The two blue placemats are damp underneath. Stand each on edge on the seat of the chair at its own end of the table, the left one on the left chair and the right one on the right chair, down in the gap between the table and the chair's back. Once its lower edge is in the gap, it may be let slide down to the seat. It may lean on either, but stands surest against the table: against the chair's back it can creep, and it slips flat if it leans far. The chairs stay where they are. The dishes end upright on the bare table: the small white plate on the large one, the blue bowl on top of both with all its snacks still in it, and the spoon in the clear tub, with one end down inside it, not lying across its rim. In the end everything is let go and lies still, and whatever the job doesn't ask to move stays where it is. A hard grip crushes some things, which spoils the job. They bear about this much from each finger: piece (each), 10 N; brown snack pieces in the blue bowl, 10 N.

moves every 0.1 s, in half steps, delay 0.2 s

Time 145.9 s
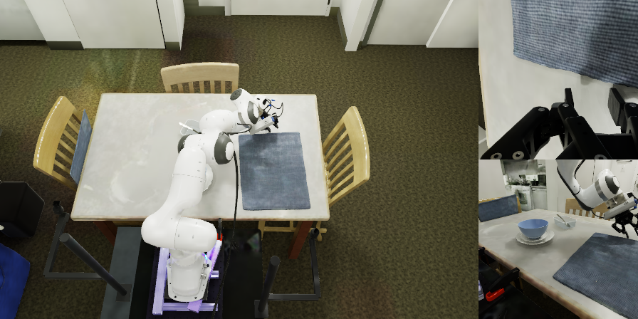C557 R546886545558581506419558493039e465783445

R482516394e473416484
R481514389497506503500e474416483
R480516382e470412481
R477516379498506501500
R474516393497506503500
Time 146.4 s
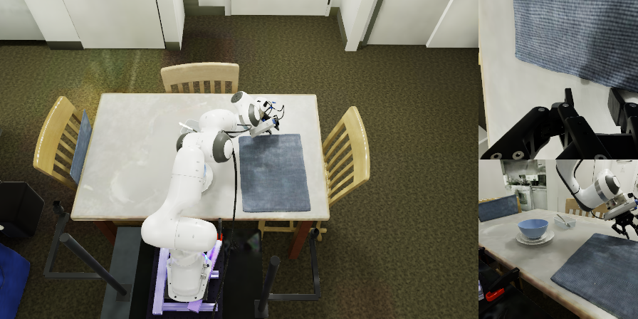C557 R547886540558581506419558493039e464779444

R472520416
R472522429
R476524436
R476526436e486468491
R476526433
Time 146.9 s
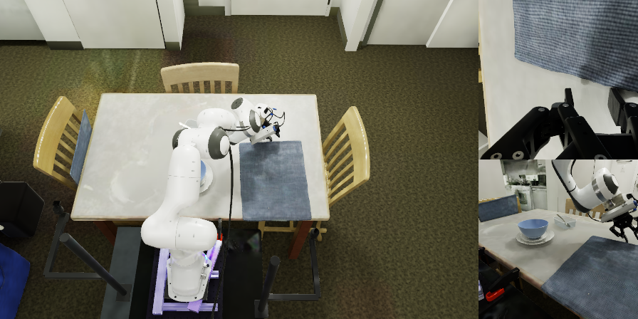C557 R547886532558581505419558493039e462771443

R476522433
R478520437
R477516443
R478516450
R479516457
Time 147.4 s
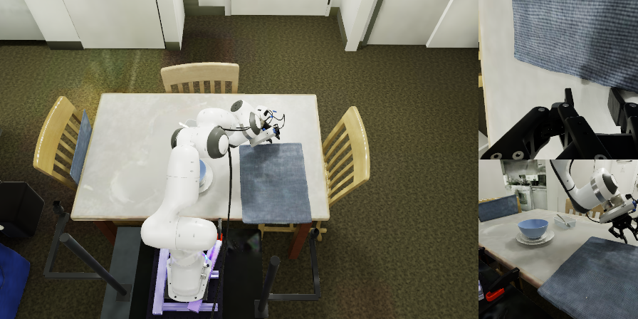C557 R546886528558581505419558493039e461769442

R480516462
R481516463
R500500500500500500500
hold
hold
hold
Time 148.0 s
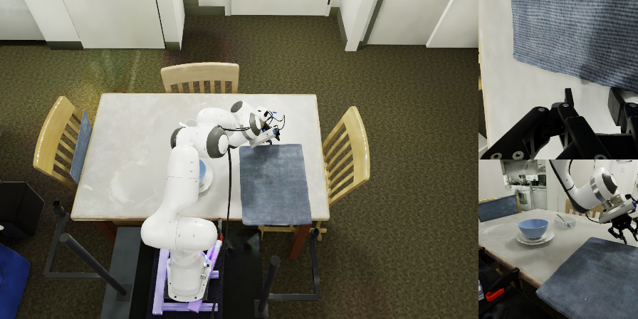C557 R546886527557582504419558493039e461768442

hold
hold
hold
hold
hold
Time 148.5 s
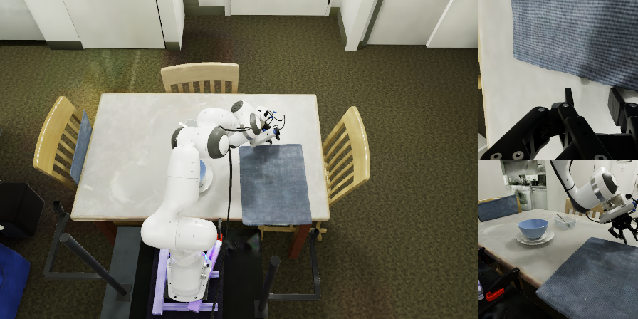C557 R546886527557582504419558493039e462768442

R497500497
R497500497
R497500497
R497500497
R497500497
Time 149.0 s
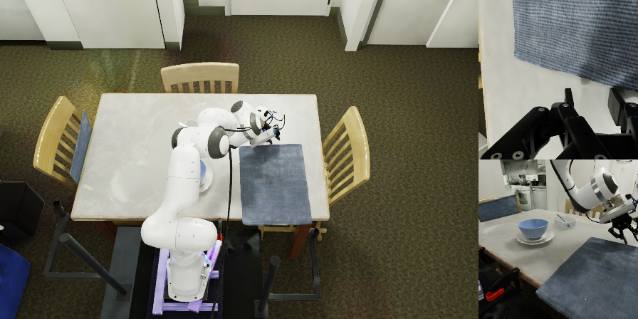C557 R547886527558581504419558493039e462768442

R497500497
R497500497
R497500497
R497500497
R497500497
R497500497
R497500497
R497500497
R497500497
R497500497
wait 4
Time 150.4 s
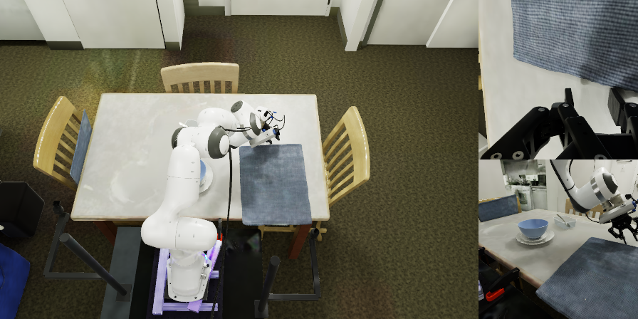C557 R546886527558582504419558493039e462768441

hold
R494464490501504504520
R487428482504508510520
R460408445509522532517
R434400412516536552508
R412404383519544568500
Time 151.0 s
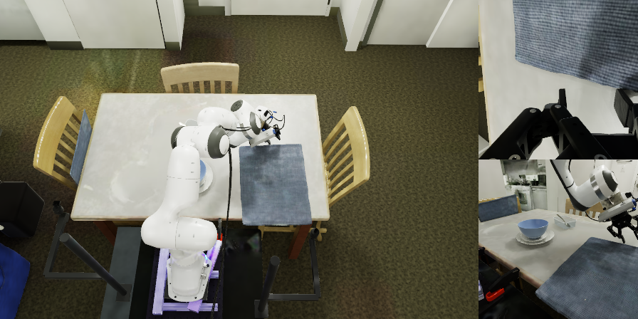C557 R545881525555584503416555498059e463762437

R400410367520546575500
R397416357521546577500
R398424355525548574500
R411436349528552569500
R424448346529558564500
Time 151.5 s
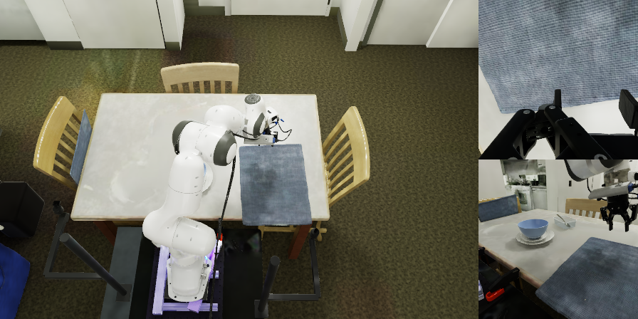C557 R528867504514599503406512532060e468740419

R446464340533564556500
R465474337533570548500
R489488338533576538500
R507498340533580529500
R530514342531584518500
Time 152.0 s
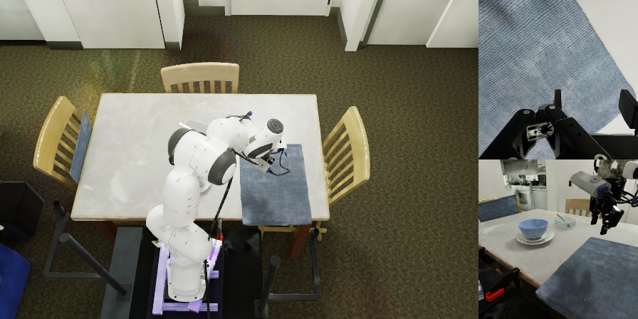C557 R517862475481596522431471566060e468726397

R548526342529588509500
R562534340525590505500
R571540341523592502500
R577542341521590500500
R581544343521590500500
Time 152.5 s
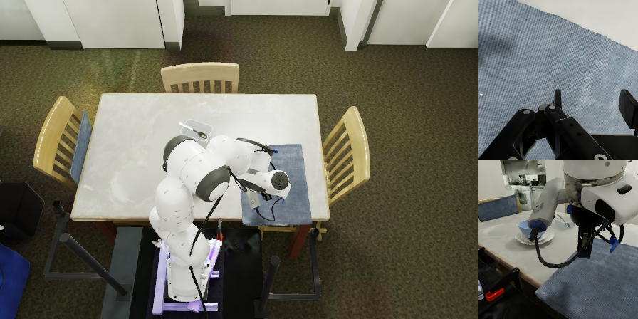C557 R522869443491587549484450585060e466721385

R570544355516572500500
R558548368511554498500
R541546398507532496500
R534544420505520496500
R529534445502510496500
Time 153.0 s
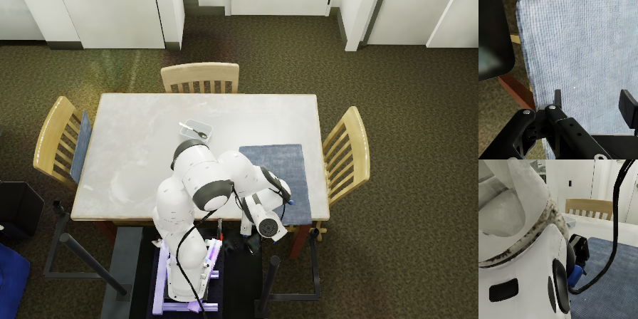C557 R528877418509582556517443581060e470722381

R530528461500508494500
R530518477500506494500
R531512484499506493500
R534508487499504493500
R534508487499506493500
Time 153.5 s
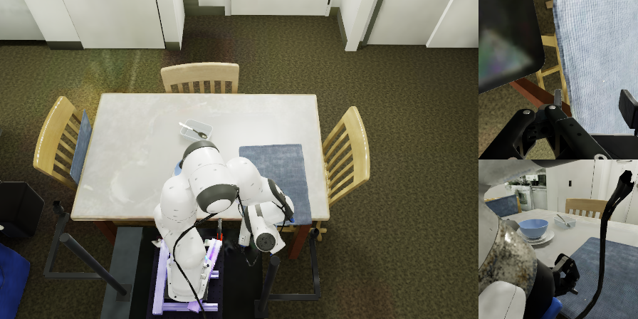C557 R527880413509582556519443580060e474723381

R534508487499506493500
R534508487499506493500
R532508488500504494500
R526506493
R517506498
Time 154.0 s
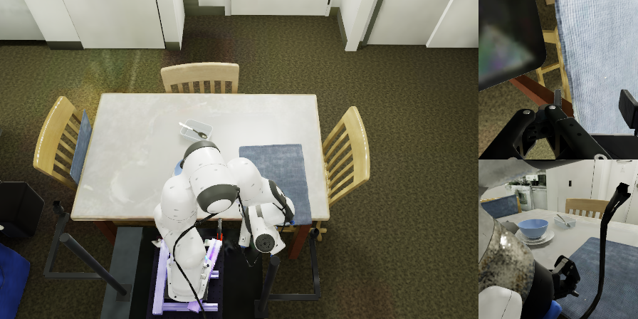C557 R529880412512582556519442580060e475724381

R508504501
hold
hold
R497496503
R496496501
